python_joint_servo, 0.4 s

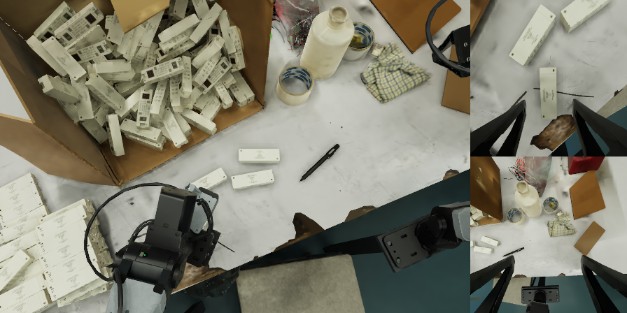R joints -13 76 98 -84 -5 -11, 269 -357 304, 47 -2 -88, -2 -100 1, 98. L joints -35 70 38 -38 4 10, 197 159 51, 23 -23 -94, -71 -70 0, 71. Camera 100 106 754, 29 -12 -95, -37 -93 0
right.servo_j([-0.229, 1.330, 1.715, -1.473, -0.088, -0.187])
right.gripper.move(0.098)
left.servo_j([-0.608, 1.228, 0.657, -0.671, 0.064, 0.174])
left.gripper.move(0.071)

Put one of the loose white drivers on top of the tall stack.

left.servo_j([-0.613, 1.260, 0.596, -0.580, 0.059, 0.163])
left.gripper.move(0.070)
